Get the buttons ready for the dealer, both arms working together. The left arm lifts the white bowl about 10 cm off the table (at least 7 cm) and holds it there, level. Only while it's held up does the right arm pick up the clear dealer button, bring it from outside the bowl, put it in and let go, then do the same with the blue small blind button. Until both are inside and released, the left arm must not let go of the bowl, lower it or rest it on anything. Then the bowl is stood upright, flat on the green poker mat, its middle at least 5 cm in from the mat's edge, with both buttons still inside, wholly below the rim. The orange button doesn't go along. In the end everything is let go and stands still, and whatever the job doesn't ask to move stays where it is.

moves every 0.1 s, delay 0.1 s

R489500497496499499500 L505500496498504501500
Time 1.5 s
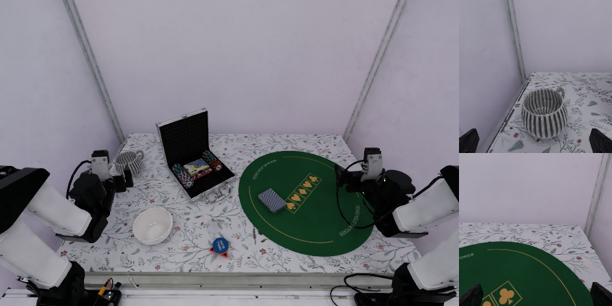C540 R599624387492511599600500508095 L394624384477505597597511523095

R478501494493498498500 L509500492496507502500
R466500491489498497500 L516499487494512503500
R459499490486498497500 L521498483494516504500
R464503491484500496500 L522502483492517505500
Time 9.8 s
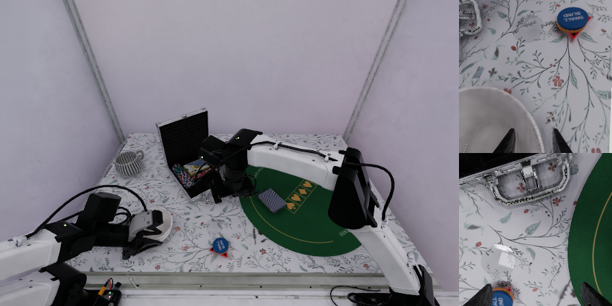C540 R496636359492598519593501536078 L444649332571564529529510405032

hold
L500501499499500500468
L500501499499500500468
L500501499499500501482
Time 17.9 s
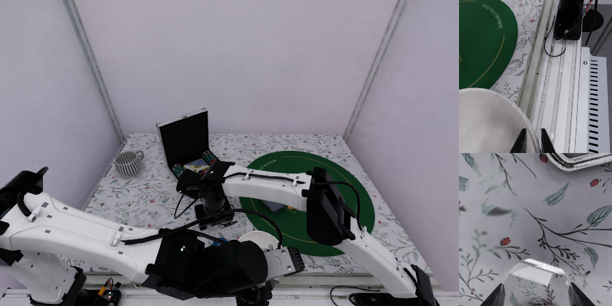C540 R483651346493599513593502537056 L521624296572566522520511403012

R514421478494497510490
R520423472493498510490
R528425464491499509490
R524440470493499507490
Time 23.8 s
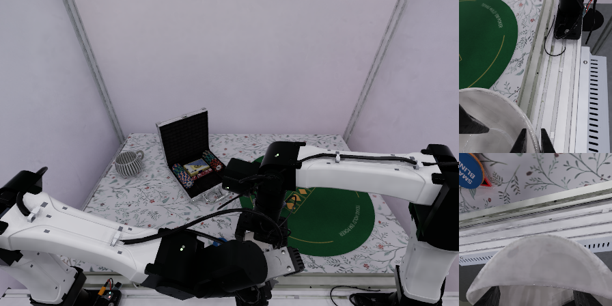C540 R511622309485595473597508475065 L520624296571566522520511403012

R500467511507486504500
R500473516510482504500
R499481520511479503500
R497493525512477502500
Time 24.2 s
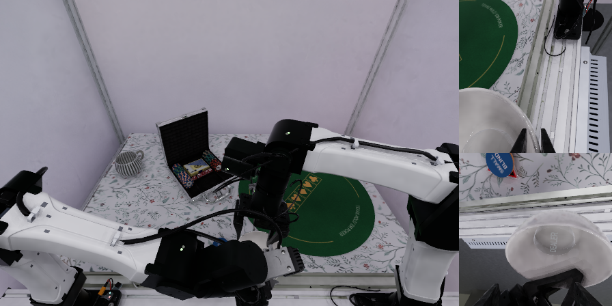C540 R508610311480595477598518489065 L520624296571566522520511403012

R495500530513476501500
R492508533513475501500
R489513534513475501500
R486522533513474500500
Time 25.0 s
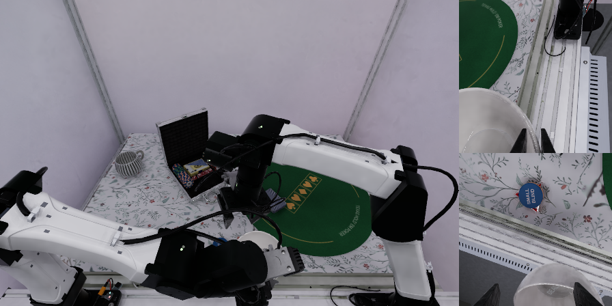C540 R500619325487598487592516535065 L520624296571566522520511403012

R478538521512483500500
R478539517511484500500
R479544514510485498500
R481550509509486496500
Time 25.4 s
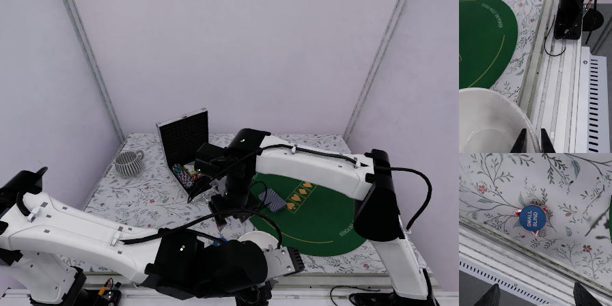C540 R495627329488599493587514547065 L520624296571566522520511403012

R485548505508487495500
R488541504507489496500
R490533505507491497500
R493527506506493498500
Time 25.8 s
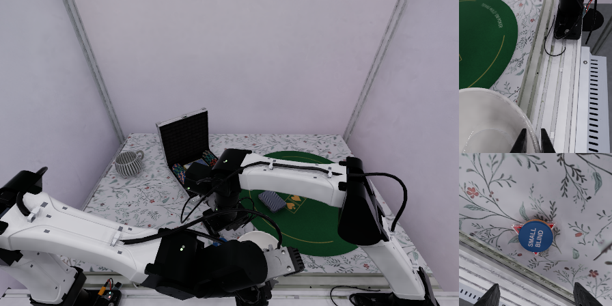C540 R491639329493600496582508556065 L520624296571566522520511403012

R496525505505495497500
R498523504504496497500
R498522503504496497500
R499522503504496497500
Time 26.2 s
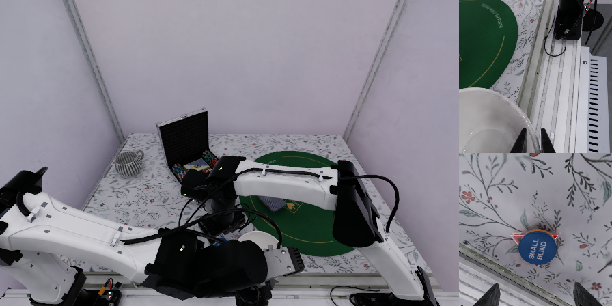C540 R489643330495600499580505559065 L521624296572566522520511403012

R499521502504496497500
R500522502503496497500
R500521503503496497500
R501518503503497497500
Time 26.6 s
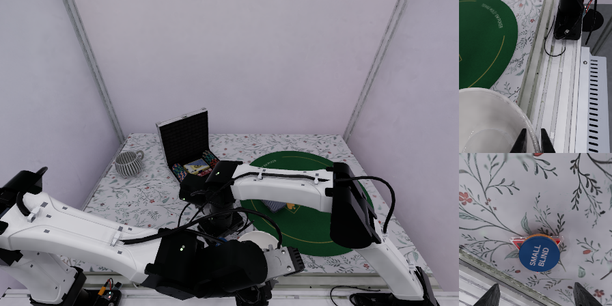C540 R489646330495600500579504561065 L521624296572566522520511403012

R501515503503497498500
R502513503503497498500
R502512502502497498500
R501511502502498498500
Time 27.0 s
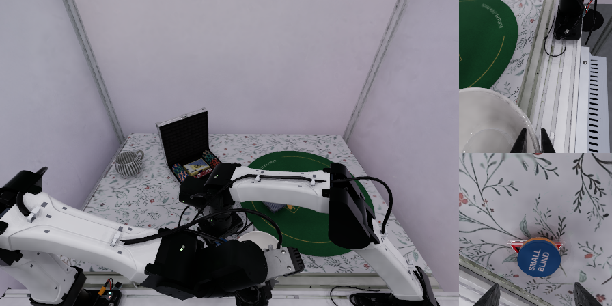C540 R489648330496600500579503562065 L521624296572566522520511403012

R501509502
R501507501
R501505501
hold
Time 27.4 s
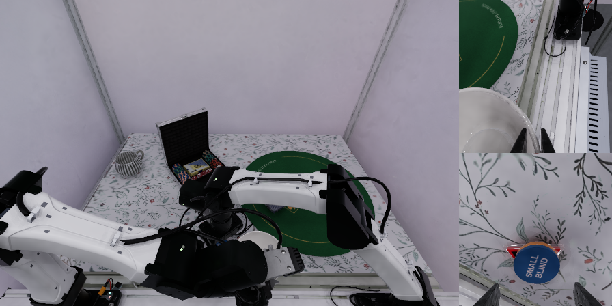C540 R489650330498600502578501563065 L521624296572566522520511403012

hold
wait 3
R499503500
R498507501
R498510501
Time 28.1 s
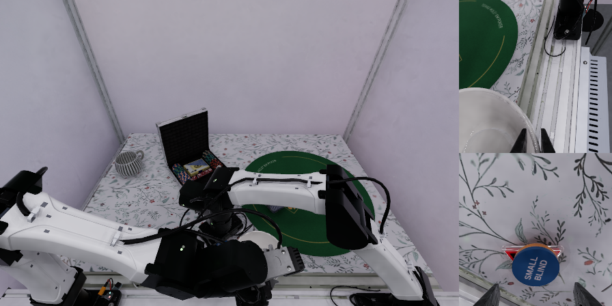C540 R489651330498600502577500563065 L521624296572566522520511403012

R499509501
R500509500
R500509500
R500508500
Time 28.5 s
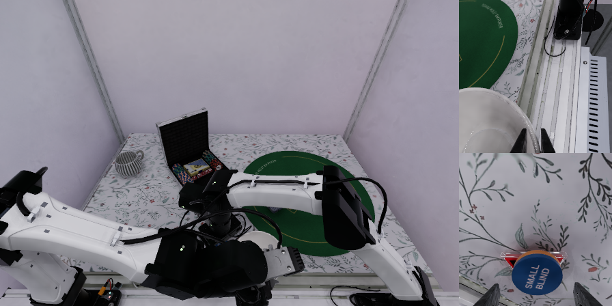C540 R488653331498600502577500563065 L521624296572566522520511403012

R501508500
R501507500
R501506500
R500504500
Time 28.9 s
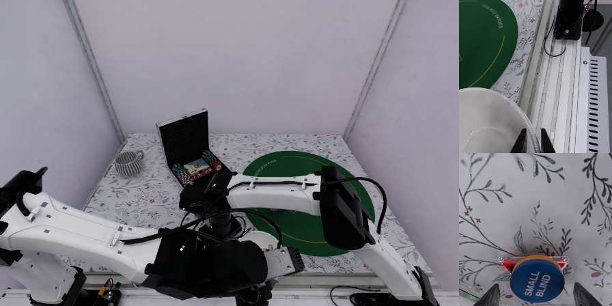C540 R489655331498600502577500563065 L521624296572566522520511403012

R500504500
R501504500
R501503500
R501503500
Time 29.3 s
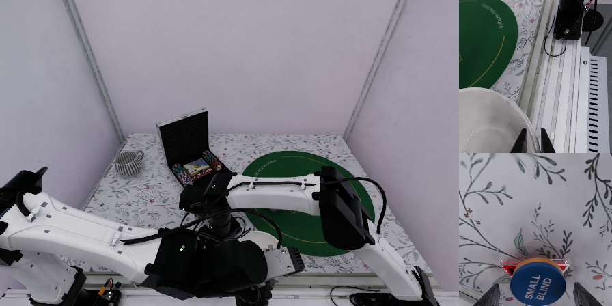C540 R488655331497600502577501563065 L521624296572566522520511403012

R502503500
R501502500
R502502500
hold
hold
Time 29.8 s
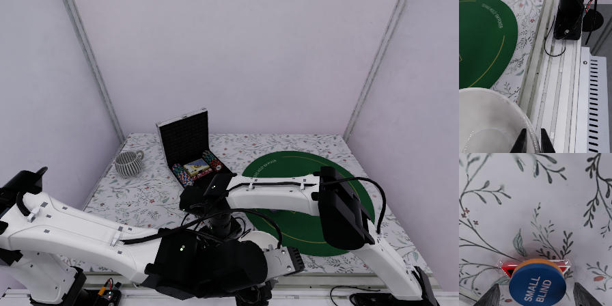C540 R489656331498600502577500563065 L521624296572566522520511403012

hold
hold
hold
R500499500501500500474
R500499500501500500474
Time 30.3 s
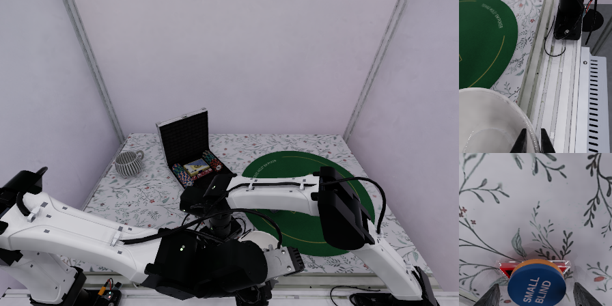C540 R489656330498600502577500563056 L521624296572566522520511403012

R500499500501500500483
R500499500501500500492
R500498500501500500492
R500498500501500500492
R500492500
R499486500
R500473501500501502490
R501460501499502503490
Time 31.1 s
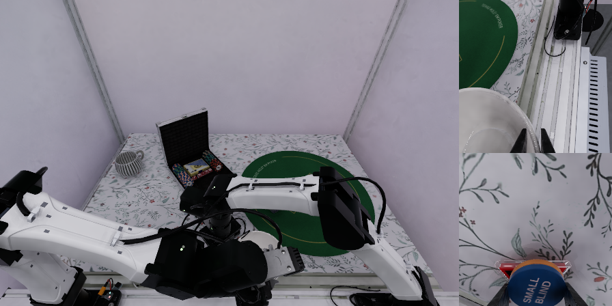C540 R489656330499600502577500563048 L521624296572566522520511403012

R502443502498504506490
R504427503498507508490
R509414502496509511490
R508427502496509510490
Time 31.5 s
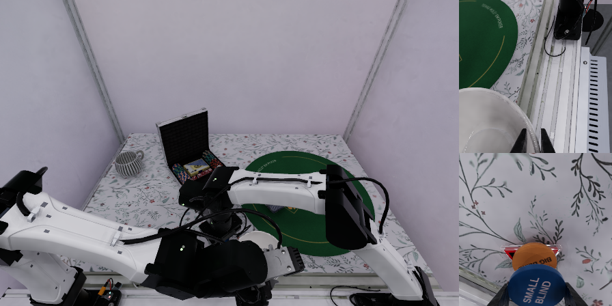C540 R489645331496600502579501562048 L521624296572566522520511403012

R514427501495510509490
R520430497493512509490
R526426492490514509490
R534423485487518510490
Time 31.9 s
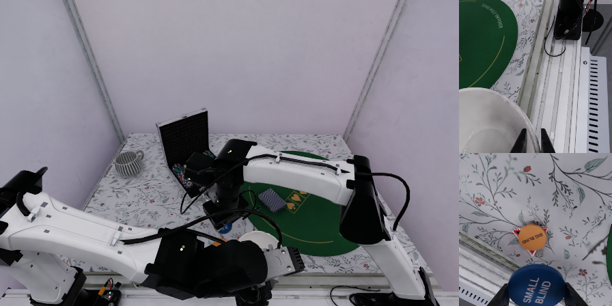C540 R493628332490600500584508554048 L521624296572566522520511403012

R537422479486521512490
R537438470484522510490
R537456463482523507490
R531476460479523502490
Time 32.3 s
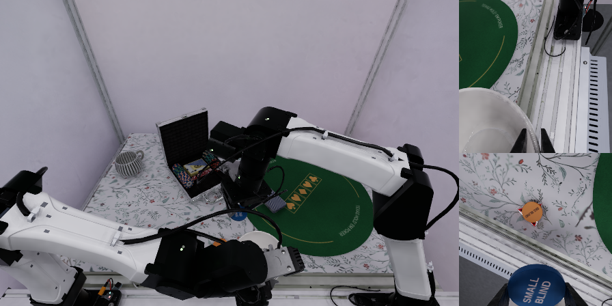C540 R504609327480598493591521537048 L521624296572566522520511403012

R525488461478523500490
R516496463477522498490
R512500463477521497490
R503507468478519497490
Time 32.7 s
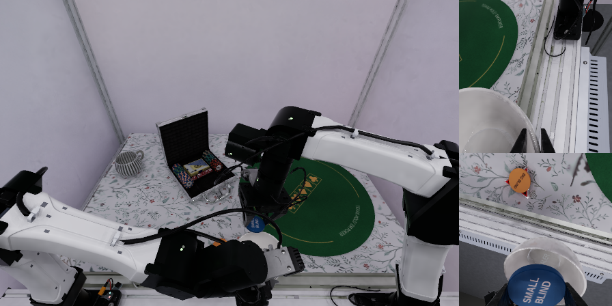C540 R511611318482596480597521514048 L521624296572566522520511403012

R498513472480517497490
R494509478485513499490
R492508482489509501490
R491507486491506502490
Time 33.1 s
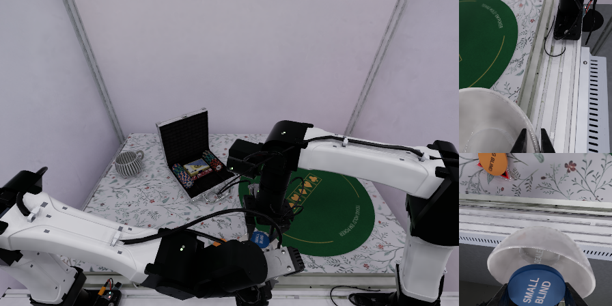C540 R512617313485594470599515499048 L521624296572566522520511403012

R492509487492505502490
R492508489493504502490
R492503490494503502490
R493501491494502503490
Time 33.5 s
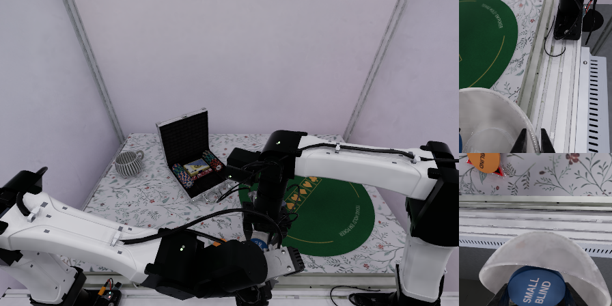C540 R512621311485593468599514495048 L521624296572566522520511403012

R494502491495502502490
R495505491495502502490
R495505491495502501490
R495503491495502502490
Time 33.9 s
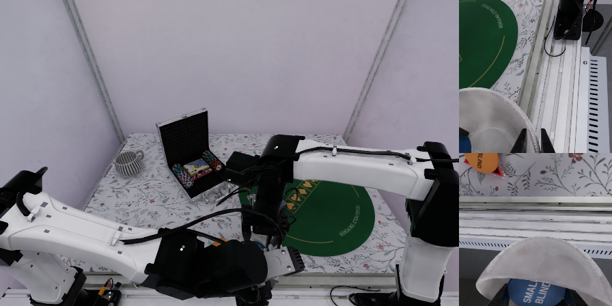C540 R511624311485593467599514494048 L521624296572566522520511403012

R494501491495501502490
R495500491495501502490
R496498492496501502490
R497497492496501502490
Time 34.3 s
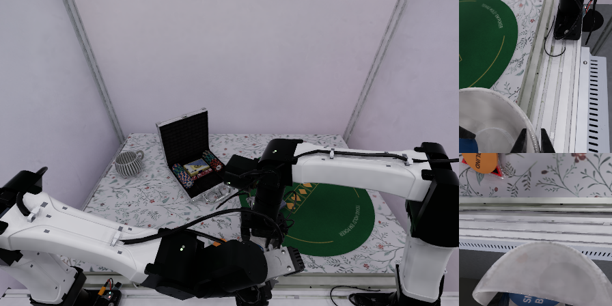C540 R511625311484593467599515494048 L521624296572566522520511403012

R497497492496501501490
R498496493496501501490
R498495494496501501490
R498495494496501501490
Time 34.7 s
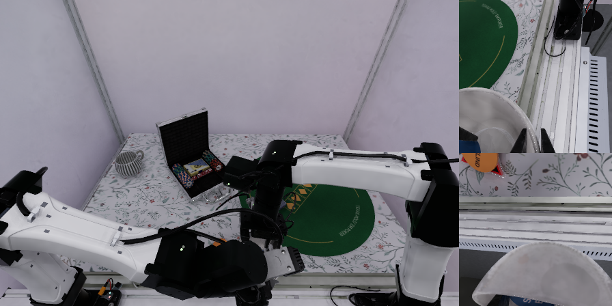C540 R510625310484593466599515493048 L521624296572566522520511403012

R499496495497501501490
R499497496
R500497498
R500498499
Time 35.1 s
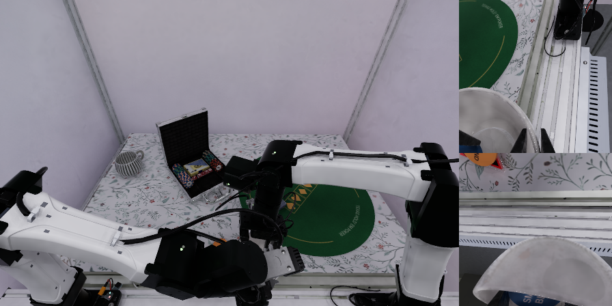C540 R510625309483591463598515492048 L521624296572566522520511403012

R501498500
hold
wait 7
R500499501500499500514
R500499501500499500509
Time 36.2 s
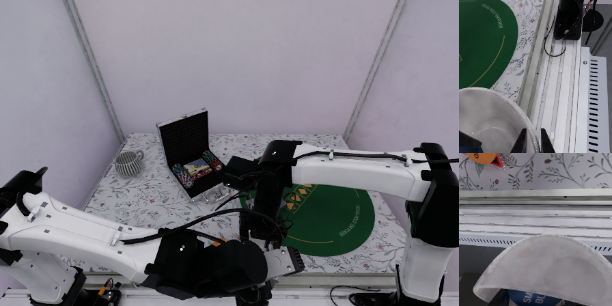C540 R510625309483591463598515492048 L521624296572566522520511403012

R499499501500499500507
hold
R498499501
hold
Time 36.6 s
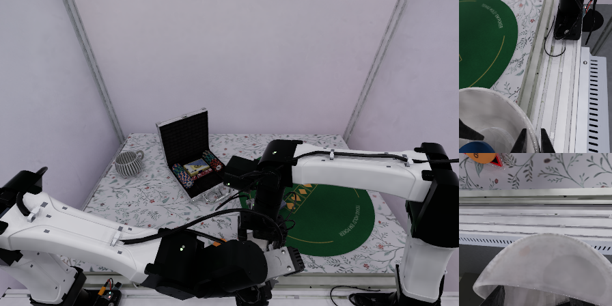C540 R510624308483591463598515492057 L521624296572566522520511403012

hold
hold
R500502501
R501491503500501500500
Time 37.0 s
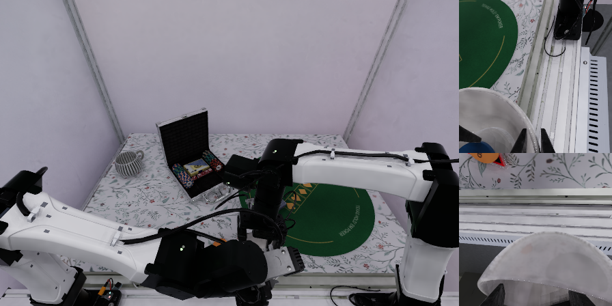C540 R509624309482591463598516492057 L521624296572566522520511403012

R502481505
R507471513501503501500
R513467519502505501500
R518472522501506500500
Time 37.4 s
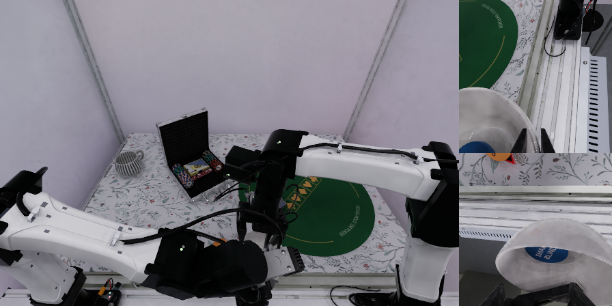C540 R509616311479591465598519491057 L521624296572566522520511403012

R524478527503507499500
R527482531504507500500
R530485535505507500500
R531489540507507500500
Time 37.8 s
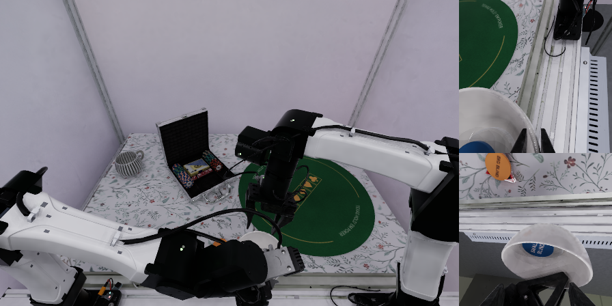C540 R515611320476592468597519484057 L521624296572566522520511403012

R531494541509507499500
R530497540510506499500
R531500540512505497500 L505502505500501500490
R532503540512505495500 L511503510500502500490
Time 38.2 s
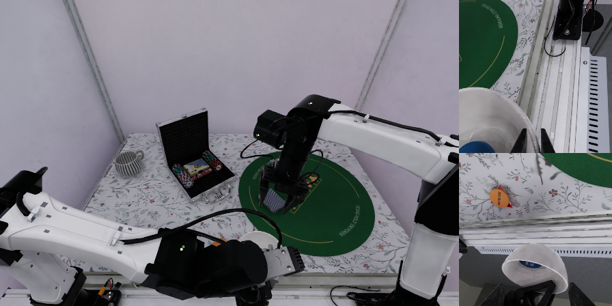C540 R523609332474593476595521477057 L521624296572566522520511403012

R533506540513505493500 L516504514500504500490
R535507540514505490500 L525507522500506499490
R536506540515504489500 L532511526500508500490
R537506540515504488500 L536514526500510500490
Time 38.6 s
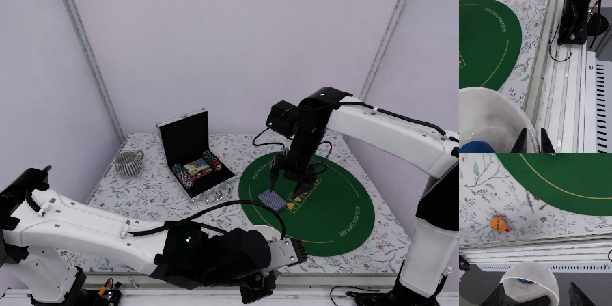C540 R532610343478597486595518474057 L525625302572566522519511403012

R538505540516503488500 L538514526499511500490
R539504541516503487500 L538513524499512500490
R539504541516503487500 L539513524499512499490
R530503532513502489500 L529510515499511499490
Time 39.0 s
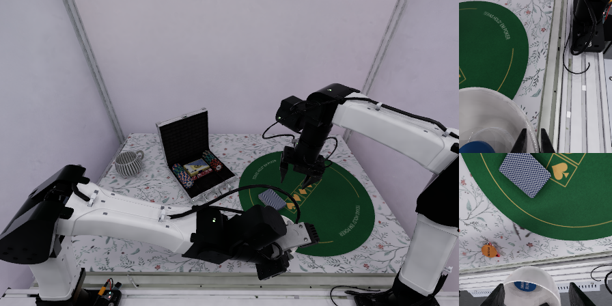C540 R542611354488599498596511473057 L535628313573566518514511402012

R529504531513502490500 L528513515499510500490
R529504531513501489500 L529514516499510500490
R533505535514502489500 L536515522499511500490
R528505529512502490500 L526516518499509501490
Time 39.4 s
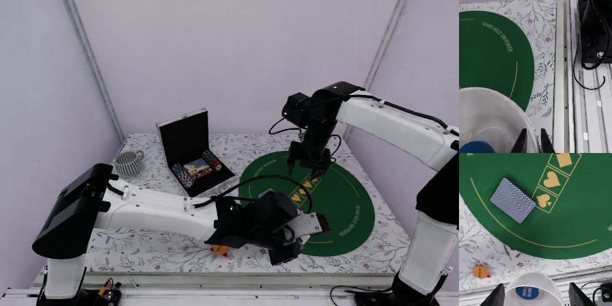C540 R549611361496600507596506472057 L545629320576564514508512401012

R526505526511502491500 L522522519499508503490
R523503524510501492500 L521525517498509504490
R523503524510501492500 L527524518498510503490
R519502519508502493500 L528528521497510503490
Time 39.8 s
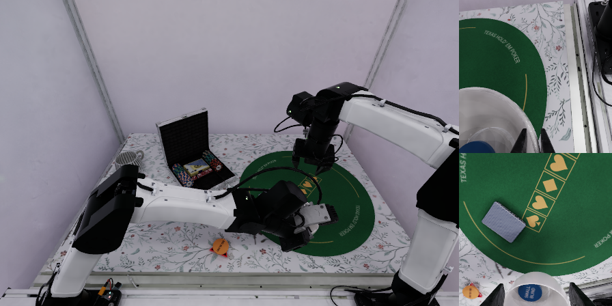C540 R554612367502599514596502472057 L553633327576563511504512401012

R514503513507501495500 L525533523497510504490
R509502509505501496500 L516528513497509504490
R507503507504501497500 L509530505497509504490
R507501507504501497500 L502531497497509504490
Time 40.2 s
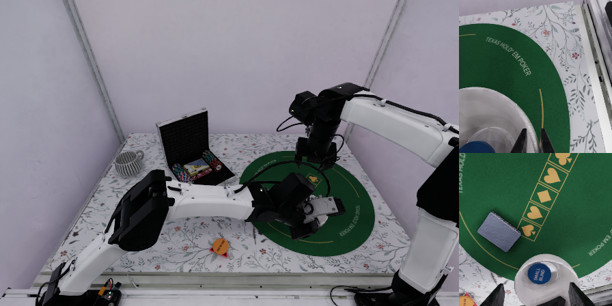C540 R556612368504599515596500472057 L560639336576564509501513401012

R507500507504502497500 L502528494497508502490
R506500506504502498500 L502526494497506501490
R505500504503501498500 L502522496497505500490
R503500502 L502519497498504500490
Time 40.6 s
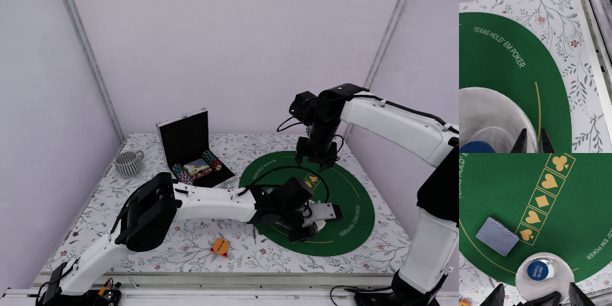C540 R557613370506598518596499471057 L560644335575566506497512401012

L501519497498504500490
L500520497498504501490
L500520496497504501490
L499520496497504501490
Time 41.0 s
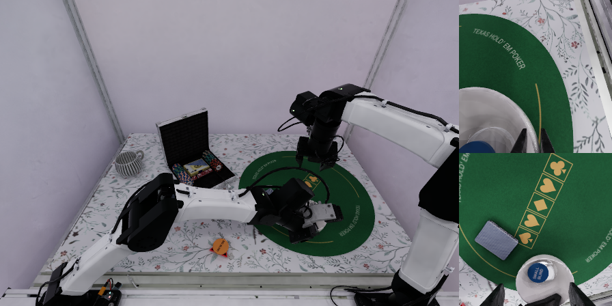C540 R558612370507598520596499471057 L561645335575565506497512401012

L499519496497504501521
L499518496497504501521
L498518496497504501519
L495522495496503503500
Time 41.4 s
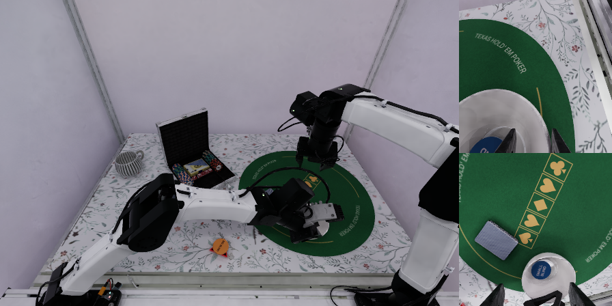C540 R558613370507598520596499471057 L562643336578563506497514401031

L494524495496503505500
L492526495495503505500
L493524496496502505500
L490513496497501505500
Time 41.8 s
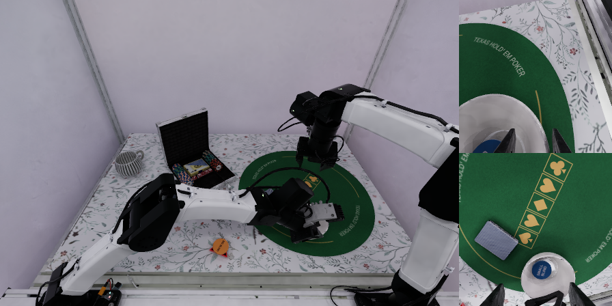C540 R558613370507598520596499471057 L561646335577563503495512401031

L489497497498500504500
L487479498
L487467498
L485459499
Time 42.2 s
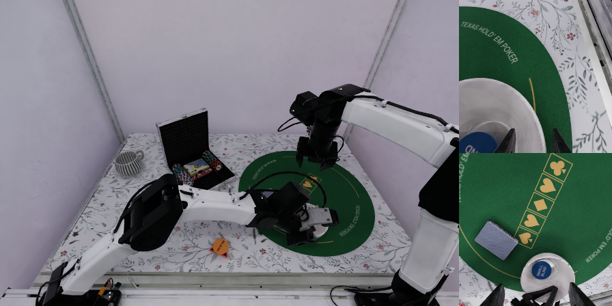C540 R558613370507598520596499471057 L559649334575566502494510401031

L486454499
L489455499
L491458498
L492462498
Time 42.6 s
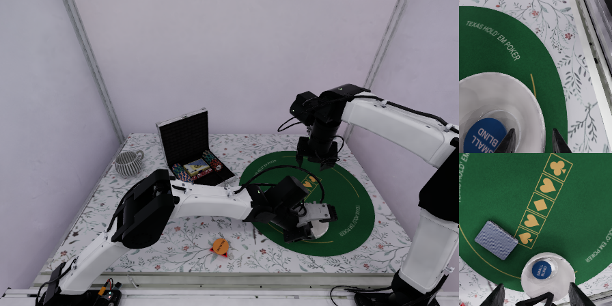C540 R558613370507598520596499471057 L557644334574567501494509401031

L492463498
L492462499
L493460499501500497500
L493459499502500497500
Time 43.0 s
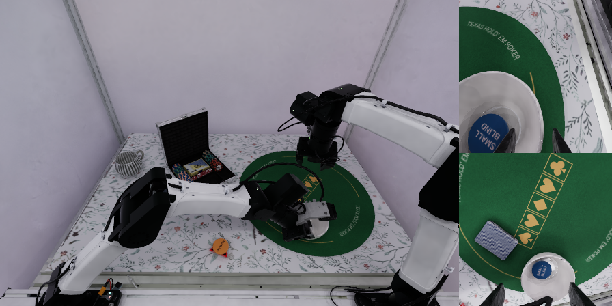C540 R558613370507598520596499471057 L555642334573568501494508401031

L494462499502500497500
L495465499502500497500
L495468499501500497500
L496470499
